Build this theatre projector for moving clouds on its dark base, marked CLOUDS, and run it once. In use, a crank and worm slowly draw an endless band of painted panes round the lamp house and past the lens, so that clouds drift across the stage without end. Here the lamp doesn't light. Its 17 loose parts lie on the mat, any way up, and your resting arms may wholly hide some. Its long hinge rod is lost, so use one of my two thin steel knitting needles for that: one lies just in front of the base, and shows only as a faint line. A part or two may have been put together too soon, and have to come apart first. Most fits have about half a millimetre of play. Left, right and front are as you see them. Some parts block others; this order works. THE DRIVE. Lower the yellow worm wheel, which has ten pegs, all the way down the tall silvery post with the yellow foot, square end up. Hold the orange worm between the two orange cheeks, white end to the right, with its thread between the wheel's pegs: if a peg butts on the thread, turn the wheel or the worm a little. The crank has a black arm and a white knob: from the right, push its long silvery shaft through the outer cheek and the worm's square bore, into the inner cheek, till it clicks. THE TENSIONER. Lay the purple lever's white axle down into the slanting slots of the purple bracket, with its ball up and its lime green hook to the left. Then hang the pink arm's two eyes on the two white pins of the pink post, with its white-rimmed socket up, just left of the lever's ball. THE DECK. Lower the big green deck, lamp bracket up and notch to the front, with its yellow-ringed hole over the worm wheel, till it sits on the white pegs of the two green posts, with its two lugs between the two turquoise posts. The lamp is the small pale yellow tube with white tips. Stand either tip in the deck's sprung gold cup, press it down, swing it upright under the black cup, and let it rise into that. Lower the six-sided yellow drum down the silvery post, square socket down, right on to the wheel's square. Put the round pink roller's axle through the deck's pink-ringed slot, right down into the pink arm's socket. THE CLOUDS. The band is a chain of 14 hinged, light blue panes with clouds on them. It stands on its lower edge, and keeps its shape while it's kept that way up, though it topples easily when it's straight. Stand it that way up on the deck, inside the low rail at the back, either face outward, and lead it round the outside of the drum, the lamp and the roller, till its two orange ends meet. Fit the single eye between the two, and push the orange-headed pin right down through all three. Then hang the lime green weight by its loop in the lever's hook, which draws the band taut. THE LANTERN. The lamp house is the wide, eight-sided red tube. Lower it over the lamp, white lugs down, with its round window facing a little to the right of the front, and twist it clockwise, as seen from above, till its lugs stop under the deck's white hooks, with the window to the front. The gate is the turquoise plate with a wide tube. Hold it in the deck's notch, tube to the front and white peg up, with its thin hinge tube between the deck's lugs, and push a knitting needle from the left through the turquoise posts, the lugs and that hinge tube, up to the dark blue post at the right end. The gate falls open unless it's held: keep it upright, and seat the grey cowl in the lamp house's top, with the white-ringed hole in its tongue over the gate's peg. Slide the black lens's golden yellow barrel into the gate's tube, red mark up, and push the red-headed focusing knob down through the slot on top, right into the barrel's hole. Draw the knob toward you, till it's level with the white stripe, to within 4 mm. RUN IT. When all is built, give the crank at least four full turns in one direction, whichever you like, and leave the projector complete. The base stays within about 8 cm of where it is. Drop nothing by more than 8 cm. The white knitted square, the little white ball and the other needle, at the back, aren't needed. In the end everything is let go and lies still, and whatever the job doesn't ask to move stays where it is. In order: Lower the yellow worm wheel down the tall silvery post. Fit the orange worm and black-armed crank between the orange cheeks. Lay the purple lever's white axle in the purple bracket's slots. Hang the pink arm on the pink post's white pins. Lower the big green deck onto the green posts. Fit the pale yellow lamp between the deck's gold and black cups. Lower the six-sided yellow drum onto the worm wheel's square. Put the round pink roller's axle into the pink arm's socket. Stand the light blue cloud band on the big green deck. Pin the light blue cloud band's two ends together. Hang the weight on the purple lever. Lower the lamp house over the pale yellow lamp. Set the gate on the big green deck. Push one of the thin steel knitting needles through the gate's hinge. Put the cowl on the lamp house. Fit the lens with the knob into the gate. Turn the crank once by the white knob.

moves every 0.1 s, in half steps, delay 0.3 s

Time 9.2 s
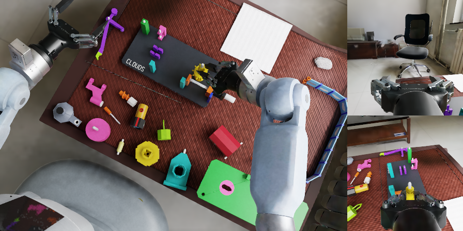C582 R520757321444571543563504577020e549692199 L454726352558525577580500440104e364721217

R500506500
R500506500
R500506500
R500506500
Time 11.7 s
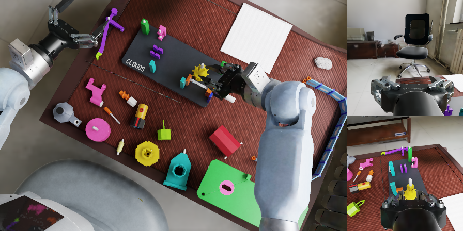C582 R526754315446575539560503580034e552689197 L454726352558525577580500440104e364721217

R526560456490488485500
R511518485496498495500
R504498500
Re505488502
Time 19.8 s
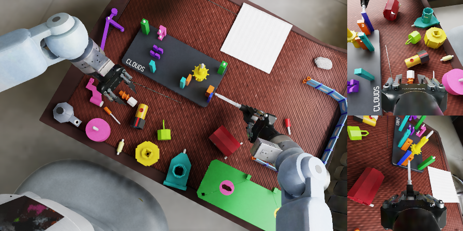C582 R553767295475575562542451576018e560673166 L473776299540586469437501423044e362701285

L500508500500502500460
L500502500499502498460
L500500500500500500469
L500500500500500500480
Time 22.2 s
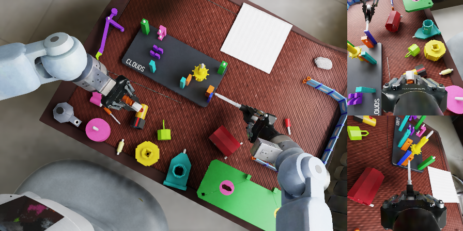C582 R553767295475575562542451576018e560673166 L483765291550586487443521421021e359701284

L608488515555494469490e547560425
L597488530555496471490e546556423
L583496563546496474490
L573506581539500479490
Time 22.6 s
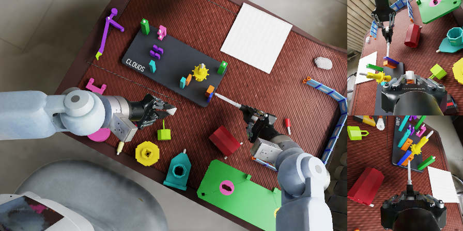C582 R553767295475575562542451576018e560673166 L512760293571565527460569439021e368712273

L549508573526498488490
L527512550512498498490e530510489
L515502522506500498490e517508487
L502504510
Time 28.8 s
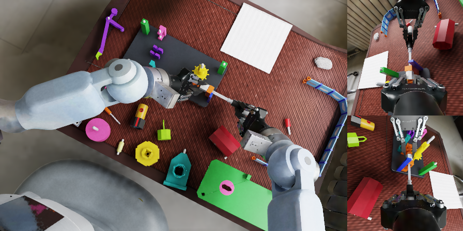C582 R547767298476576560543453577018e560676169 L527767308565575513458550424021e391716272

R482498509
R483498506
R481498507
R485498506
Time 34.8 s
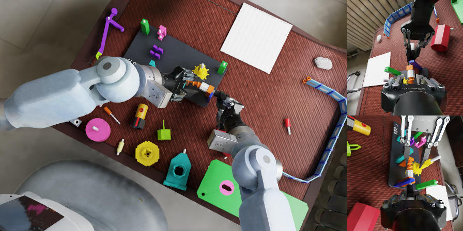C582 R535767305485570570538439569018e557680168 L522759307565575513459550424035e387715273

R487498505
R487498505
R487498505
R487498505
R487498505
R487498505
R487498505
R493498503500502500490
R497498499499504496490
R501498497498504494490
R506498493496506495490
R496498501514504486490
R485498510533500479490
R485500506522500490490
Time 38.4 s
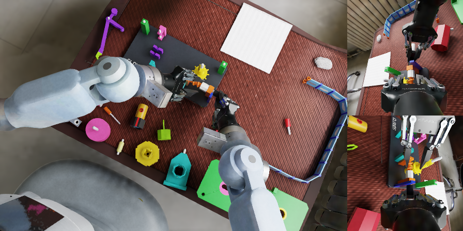C582 R535767305494573569539439569018e557681169 L522759307565575513459550424035e387715273

R489500504
R487498505
R487498505
R489500504
R489500504
R489500504
R487498505
R487498505
R489500504
R493498503499500498490
R497498499499500496490
R501498497496500495490
R507498495496500495490
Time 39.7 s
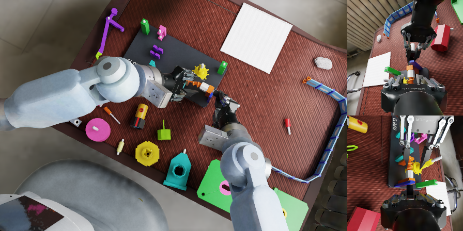C582 R535767305494573568539439569018e557681170 L522759307565575513459550424035e387715273

R499498503514500486490
R488498509533500479490
R487498505523500487490
R490500502
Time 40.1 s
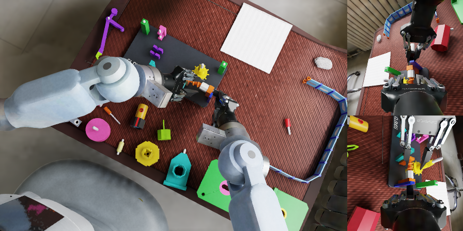C582 R535767306499569573533432565018e557682169 L522759307565575513459550424035e387715273

R494498502
R494498502
R494498502
R494498502
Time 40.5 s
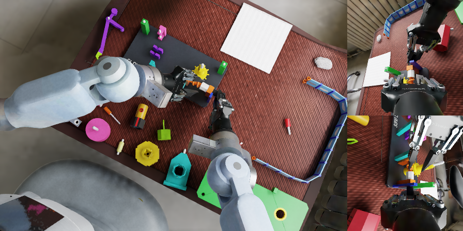C582 R534766306502564577530427561018e556683167 L522759307565575513459550424035e386713277

R494498502
R494498502
R494498502
R494498502
R494498502
R494498502
R494498502
R494498502501500502515 L474468512515522511500
R494498502501500502515 L447436524527542522500
R495480481500500500513 L435434548538548526500
R505462457 L428464546538550533500
R503452450 L413494552536548540500
R497450452 L405502566537544542500
R496468467 L398512570533538543500
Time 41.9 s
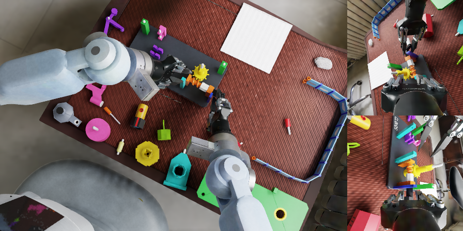C582 R533761301502564577531427561032e557679163 L506751315550586511423549459035e381700292

R499486485 L398516570531534544500
R502498495 L400518574529530543500e483430545
R506500498 L400522574526526541500e484430542
R506500498 L395524580527522543500
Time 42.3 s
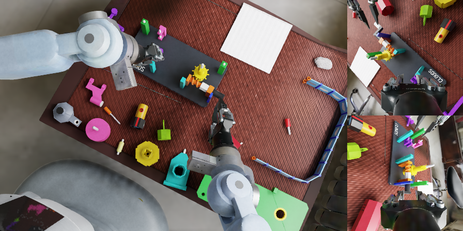C582 R532756296501564577530426561032e558673158 L485753329526594522404528494035e376687302

R506500498 L398530577525520544500
R504500499 L408548569521518539500
L411564565518514536500e505476513
L433564542512508527500e511478513
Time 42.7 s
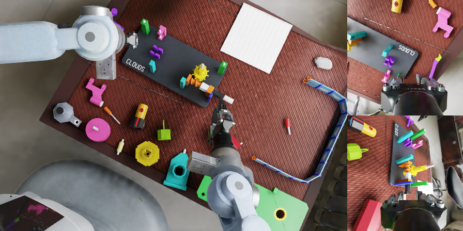C582 R533756296501564577530427561032e559672158 L466757343504593536401501511035e374679307

L456548531509504518500
L485526512505502509500
L496510501
L501504497
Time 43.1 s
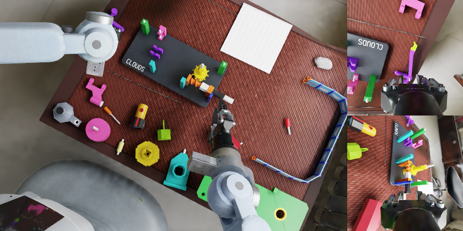C582 R533756296502564577531427561032e559672158 L452768353489589545403480516035e375675309

hold
hold
hold
hold
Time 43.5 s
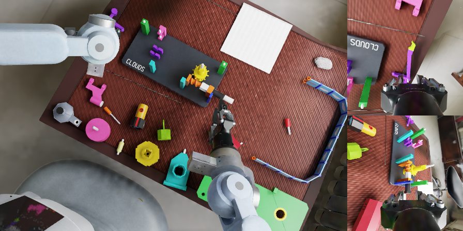C582 R533756296502564577531427561032e559672158 L452770354488588546404479516035e376676309

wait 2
L498518507498502501500
L497534514497502503500
L492536514
L495528510
L496520506e511490507
L498514505e512486508
L501502508503500501465
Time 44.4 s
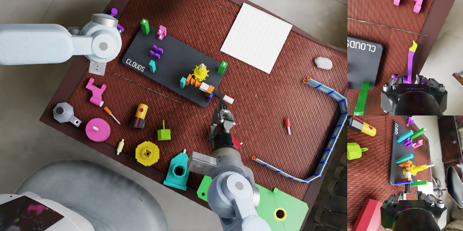C582 R533756296502564577531427561032e559672158 L451777356487589545404478518035e379677309

L502498506502500499465
L501498502500500500477
L501496502500500500491
L501496502500500500491
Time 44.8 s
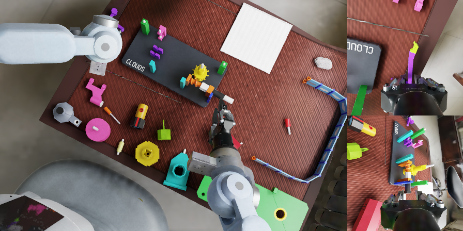C582 R533756296502564577531427561032e559672158 L451778356487588545404477518010e380676309

L501496502500500500491
L501478502
L500460500
L503448503
L503446503
L505466502e496472512
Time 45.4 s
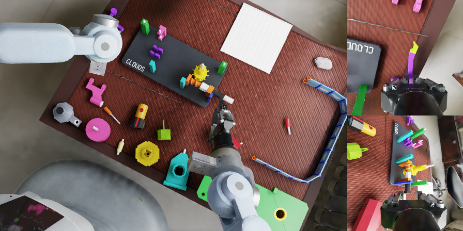C582 R533756296502564577531427561032e559672158 L451774356486588545404476518010e379674310

L505486502e501480508
hold
hold
hold
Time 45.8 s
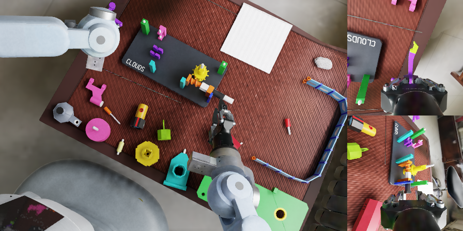C582 R533756296502564577531427561032e559671157 L451768357487588545404477517010e377670312

hold
R457468493511480502500 L518474457492516495491
R414438487522460502500 L535446416481532490491
R399430480527454503495 L546428401479540484491
R394430480527454503495 L549426403483540483491
R398432479529456502495 L544428400483540483491e461452504
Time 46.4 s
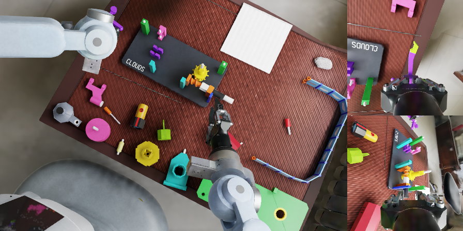C582 R522747294486555583520420556031e559668155 L455762345497592538407483533010e372666312

R399430480532456501500 L545428398483540483491e465452504
R400436478532458501500 L539428404487540483491
R399434480533460503500 L541432399489540481491
R427454487523474504500 L542430401490538478491
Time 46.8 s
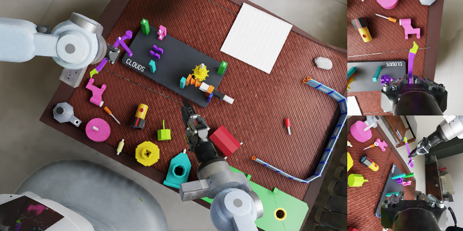C582 R500731290457534584504408540027e560663152 L465748325518596524420500560010e364659312

R459474494514486503500 L542430401490538478491
R483490496506492500500 L538434407492536479491
R496500500 L534438415495534481491e487470500
L518464452496520489491e494474502
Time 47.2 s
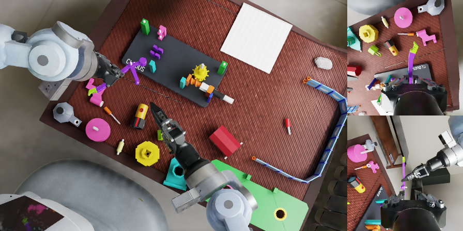C582 R487722288442521579500403526026e560664153 L473734304536593508441517579010e358654311

L503490490
L497502503
hold
hold
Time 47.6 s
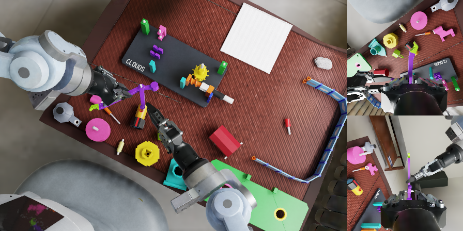C582 R487722288442521579500403525026e560665153 L477728295544590501452522585010e356651311

hold
R493502509500502500500
R488504519
R484502519
R491502516503502501500
R494502513
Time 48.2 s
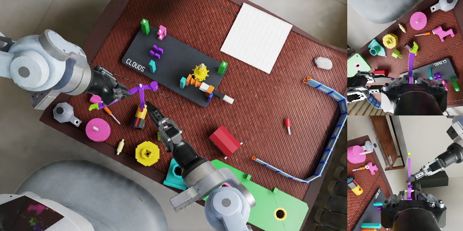C582 R485723290442521579500403526026e559667154 L477728296543590501452522585010e356651311

R493504511
R493504511
R493502511
R493502511
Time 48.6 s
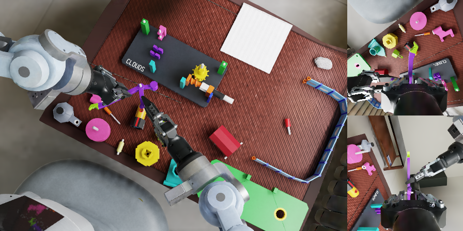C582 R483723292443520580501403525026e559671156 L477728296543590501452522585010e356651311

R496502506500500500474
R499502503500500500474
R503500501500500500485
R503498501500500500490
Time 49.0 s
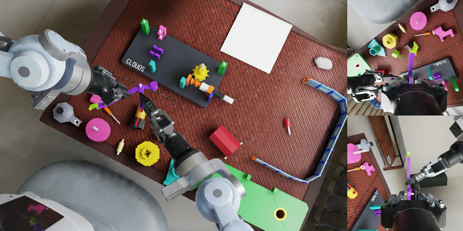C582 R482723294443520580501403525015e558673158 L477728296543590501452522585010e356651311

R503500501500502500490
R501498502500502500491
hold
hold
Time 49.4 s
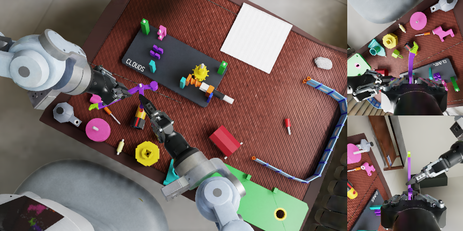C582 R482724294443520580501403525011e558673158 L477728296543590501452522585010e356651311

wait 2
L500500500500500500514
L500500500500500500512
L500500500500500500510
hold
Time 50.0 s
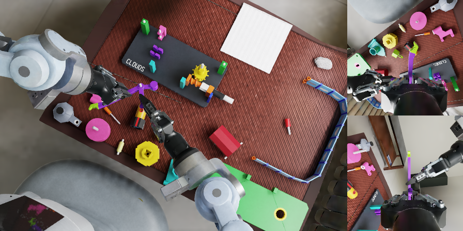C582 R482724294443520580501403525011e558673158 L477728296543590501452522585011e356651311

hold
hold
hold
L487476499
